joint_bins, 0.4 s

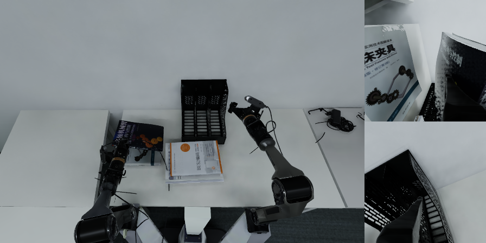R joints 11 88 -65 -29 14 58, 462 -244 248, 85 3 -53, -21 -90 -39, 99. L joints 13 65 -19 28 -22 -101, 316 324 182, 92 5 -38, 38 -20 90, 18. Camera -123 16 1021, 55 3 -83, 2 -100 -3

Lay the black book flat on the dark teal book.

117 105 175 138 97 153 254 155 155 134 139 105 112 0
